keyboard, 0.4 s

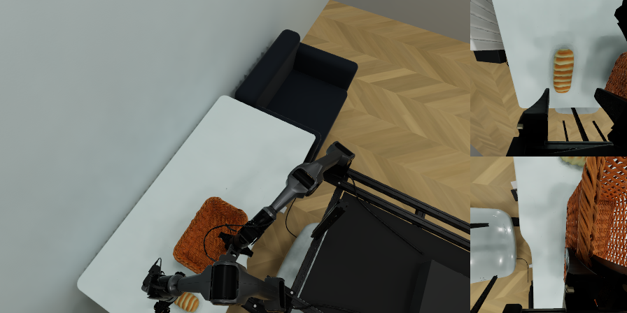R -20 1172 258, -31 95 -1, -84 -27 47, 12. L -216 1149 93, 1 100 -1, 50 0 86, 86. Camera 1280, 0 86 50, 100 0 0

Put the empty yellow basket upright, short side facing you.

R> d14 w49 e9 x12
